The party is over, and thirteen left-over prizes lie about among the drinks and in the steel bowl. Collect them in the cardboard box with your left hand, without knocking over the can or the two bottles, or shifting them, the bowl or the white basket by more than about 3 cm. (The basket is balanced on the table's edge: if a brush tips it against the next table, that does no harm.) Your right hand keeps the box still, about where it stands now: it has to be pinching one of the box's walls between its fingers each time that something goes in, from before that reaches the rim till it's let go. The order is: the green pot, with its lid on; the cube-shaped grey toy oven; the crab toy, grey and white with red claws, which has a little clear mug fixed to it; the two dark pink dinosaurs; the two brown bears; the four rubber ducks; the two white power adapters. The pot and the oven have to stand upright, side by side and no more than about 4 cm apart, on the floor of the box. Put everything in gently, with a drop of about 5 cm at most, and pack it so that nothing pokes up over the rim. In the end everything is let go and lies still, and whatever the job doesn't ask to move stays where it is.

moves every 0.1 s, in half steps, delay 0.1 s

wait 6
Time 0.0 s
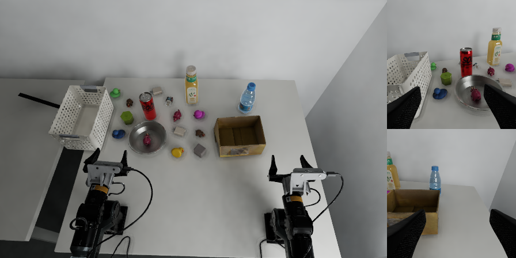C558 R579689342503514599600491498094 L423690347504517598599508494094

R502500502496502507495 L506496508493504505482
R501500504495504515495 L513494513486508507482
R504508509484506525490 L519494525476512515491
R506510512476510532490 L523486534472516522500
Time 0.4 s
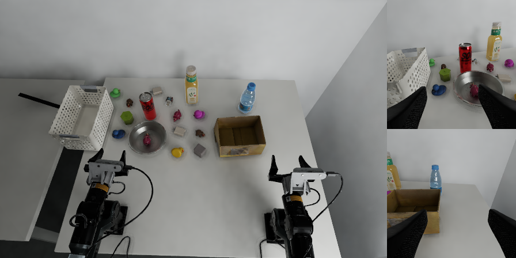C558 R579690342503517599600495498088 L423692348506524597599509492077

R509510514472514535490 L524492540468518525500
R509512516471516537490 L523498544467520527500
R506512518469516538490 L522506546465522529500
R504512517469516538490 L520510546465524529500
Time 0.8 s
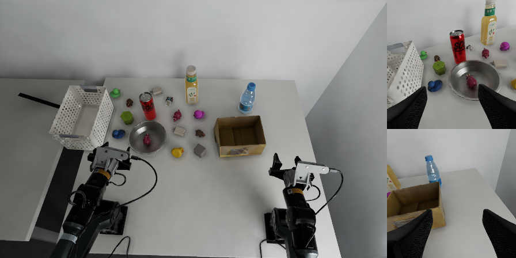C558 R580693344505533594599514490072 L427693353510543590596520480077

R502512519469518538490 L518512547466526525500
R501508513480512526490 L513506534476522515500
R499510512480514526490 L514506538476522515500
R499510514475514529490 L516508547474528515500
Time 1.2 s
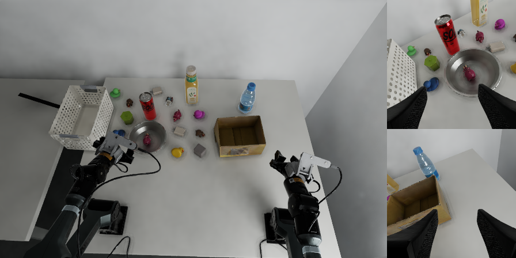C558 R580696346504547588593530480057 L429696359513560579589527464077

R496512518470518534490 L516510555469532518500
R494512517468518534490 L511512558469538518500
R492514517467518536490 L510514558470538516500
R489514514465516535491 L504514556472542514500
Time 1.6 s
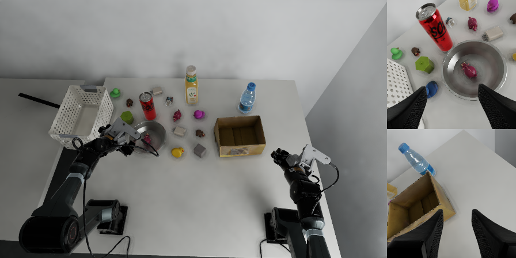C558 R579698349502561579584542465041 L430700369517575564578530445077

R484514515465516535495 L501514558473542512500
R481514512467518538500 L494514554473544512500
R479514512467520538500 L491514549473544512500
R477512511464520539500 L487512548473546510500
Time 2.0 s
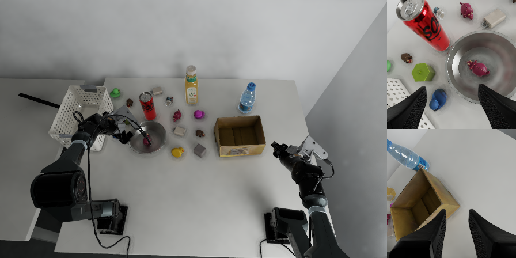C558 R577700352497572569573549452035 L428704379520584550563528428077

R475510509464520539500 L487510548472546508500
R474508508464520539500 L487506550472544504500
R470508506463520539500 L487502550473544502500
R468504505462518541500 L487500550475542503500
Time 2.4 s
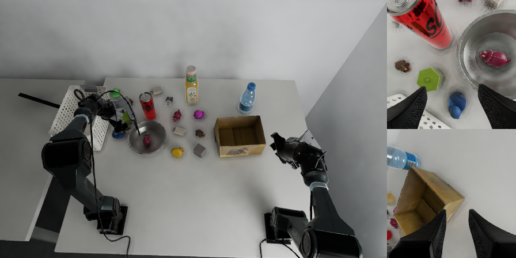C558 R574702355489582556557551435035 L423709392522592533543521412077

R467504503462518541500 L488496544477540503500
R473502494473512531500 L498484520484530498500
R471498493473512531500 L501478513486524497500
R468496495470512532500 L504472511489520495500
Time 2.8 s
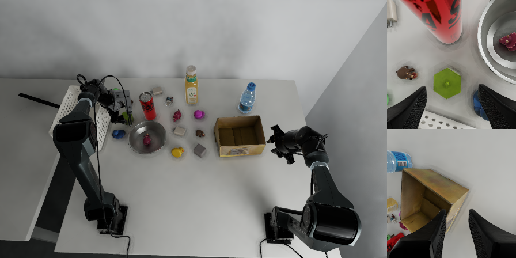C558 R571704359479588543539547421035 L417716405523596518523513404077

R471494491473510531500 L508468502491516496500
R469492493470510534500 L513462487493510494500
R466492494469512536500 L516454475494508492500
R467490491473510531500 L518450473495506493500
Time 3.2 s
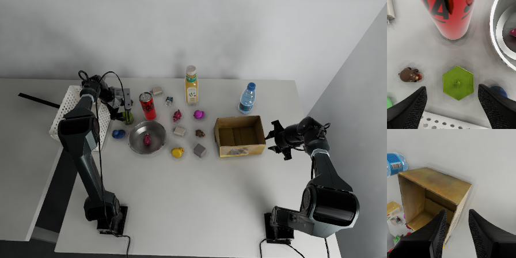C558 R569704362471589534527542413035 L416719409522597514517510402077

R468488489474508531500 L518450473495506493500
R468486487474506531500 L518450473495504493500
R468484487474506531500 L518454475497504493500
R467482482477506530500 L515462481499502494500
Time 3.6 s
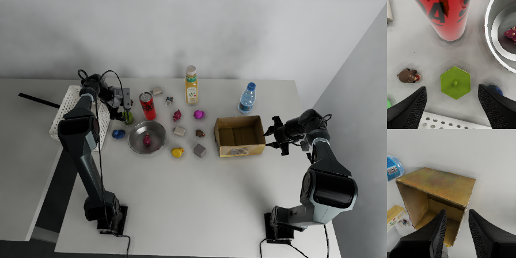C558 R568705366464589528516536408035 L416716408523597512516509402077

R467482482477506528500 L511478486
R469482483477506528500 L507492489
R469480483478504526500 L504502493
R470478477483500523500 L501504496
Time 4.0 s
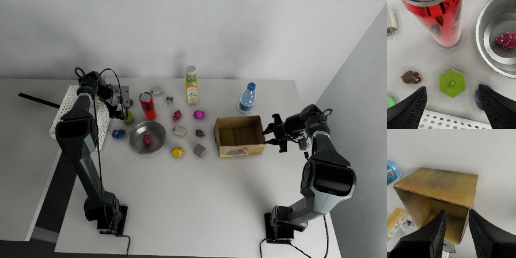C558 R567706368460588524509530405035 L418712406525596513516509402077

R472476471487498520500 L500504498
R473474467490496516500 L500504498
R473472467490496516500 L500504498
R473474467490496516500 L500504498
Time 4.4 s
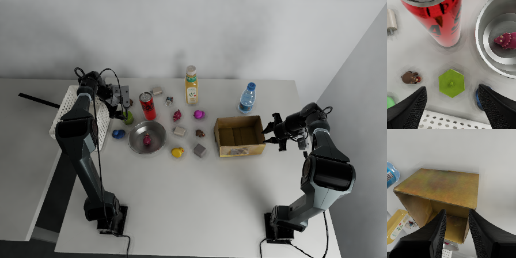C558 R567707369458588522506527404035 L418712406525596512516509402077

R473474467490496516500
R474476470493494513500
R480480473494494509500
R486488478494496507500
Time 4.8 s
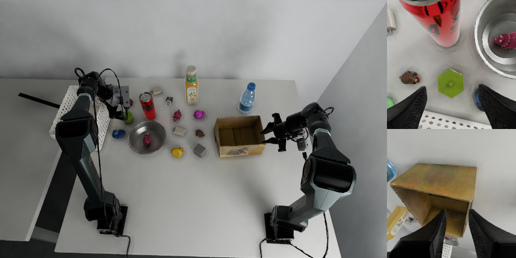C558 R565705367454586520505526403035 L418712406525596512516508402077

R491494486495496505500
R495498493
R497500495
hold
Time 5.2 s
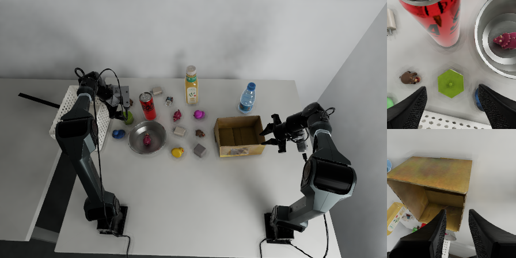C558 R563703365451586518506524403035 L418712406525596512516508402077

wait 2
R501516494491498494500 L497514512502498500500
R503530488484498490500 L495528523506496501500
R497540487476498488500 L494544525506496501500
R492546488472498489500 L495558521
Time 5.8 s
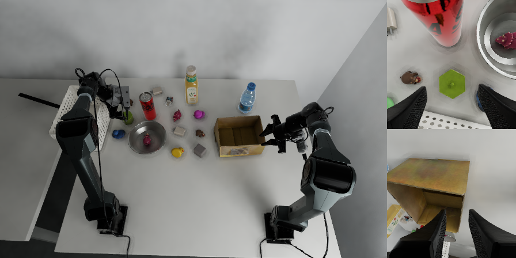C558 R563705364453587514506520402035 L417714407525596513516509402077

R490542490471500491500 L499560514500496500500
R490540491473500492500 L502556511
R492534492477500493500 L504548509498498500500
R492530492481498494500 L506542508498498500500
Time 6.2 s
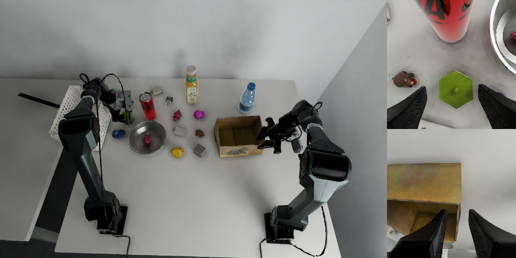C558 R561711363456590503506506400035 L417723408525596514518509402077

R496522491485498495500 L507536506
R498514489489496495500 L505532503496500499500
R502510490493496496500 L505524503
R503508488495496497500 L505516503
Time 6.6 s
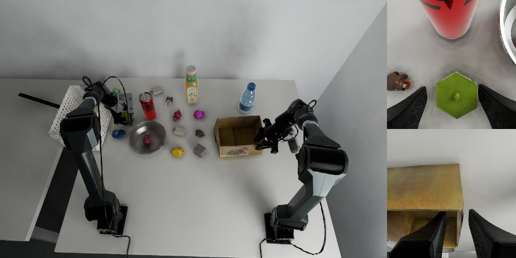C558 R560713364456590499505501400035 L417727409525596513520508402077

R503506488495496497495 L505508505502500502460
R503506488495494497495 L505504505502500502460
R503506488495496497490 L505504505502500502460
R500504490495496497490 L505502503500502502460
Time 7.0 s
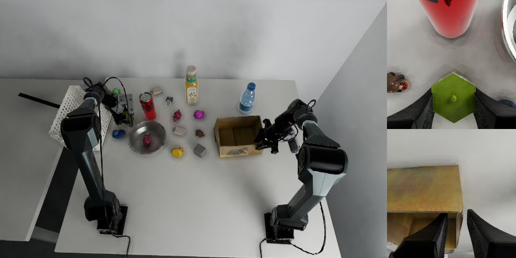C558 R560714363457590498506500400028 L417729409526596512520507402048

R500500492496498499490 L505502503500502502460
R497500493498498502490 L505502503500502500460
R499498494498498502491 L503502503
R499498494498498502493
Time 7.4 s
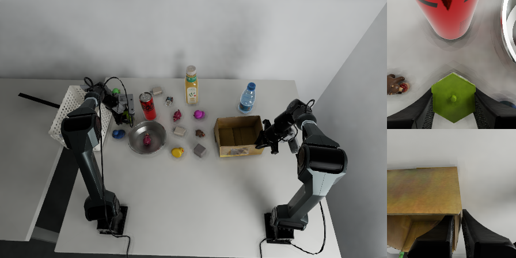C558 R560714363459591497506499400013 L418729409526596512519507402048

R499498494498498502495
R499498494498498502495
R499498494
R499498494
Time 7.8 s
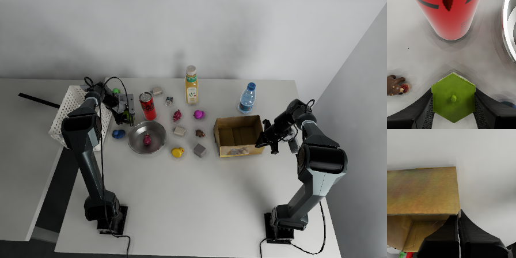C558 R560714363459591497506499400004 L418729409526596512519507402048

R497498493
R497498493498500502505 L499496494498498502490
R499498494 L501490486
R499498494 L506476473491496502490
R497498493 L512464458487496503490
R497498493 L524442450487494505490
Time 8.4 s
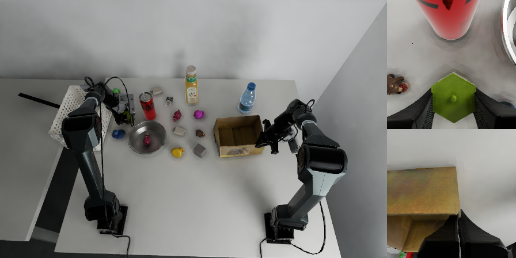C558 R560714363459591497506499400004 L418729408525596510520505402048

R499498494 L530424447491494504490
R499498494 L538418449493494505490
R497498493 L542420450493494505490
R497498493 L548426451493492505490
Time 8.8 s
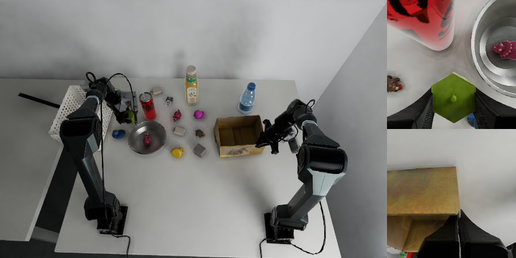C558 R561714363459591497506499400004 L423718402522597507523502403048

R495498493 L552432452493492505490
R497498493 L558438454495492503490
R497500493 L561442456498494502490
R497500493 L567448460
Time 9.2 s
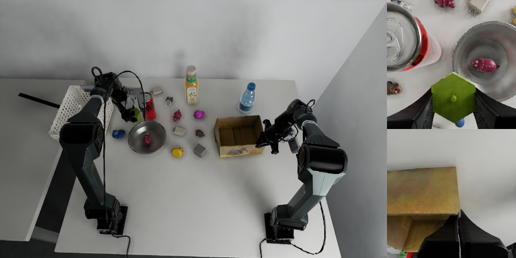C558 R561714363459591497506499400004 L433708396520598506526500404048

R497498495 L570454463500496500490
R497498495 L573458467502496500490
R497498495 L574460474
R497500495 L576464480502498498490
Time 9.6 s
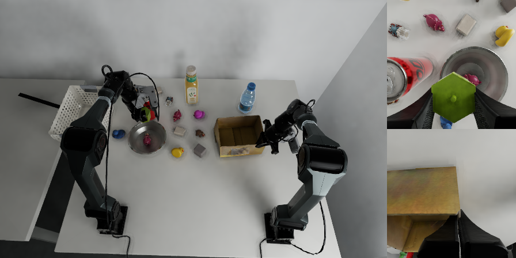C558 R561714363459591497506499400004 L445700392520598507527501404048

R497498495 L577466487505498497490
R497498495 L580468491507498497490
R497500495 L581470494507500497490
R497500495 L582472498505500495490
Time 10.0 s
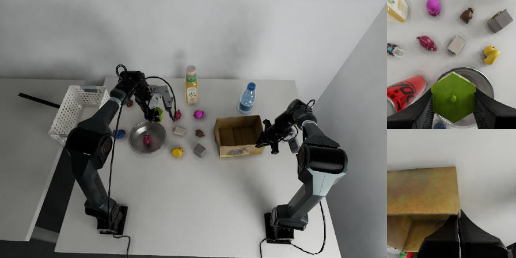C558 R561714363459591497506499400004 L457697389521598507527501404048

R497498493 L582478500505500495490
R497498495 L582484500503500495490
R497498495 L584486499503500495490
R497500495 L584484499506500493490
